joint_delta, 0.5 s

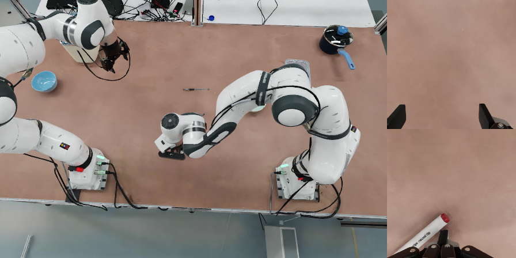R joints 54 38 28 -112 -25 142 -76, 83 76 18, -3 -1 -100, 9 100 -1, 1. L joints -22 -15 0 -138 0 123 -78, 421 366 258, 0 0 -100, 84 -54 0, 89. Camera -249 -24 1133, 38 2 -93, 5 -100 0

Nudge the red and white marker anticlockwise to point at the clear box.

R409434590494492425236540
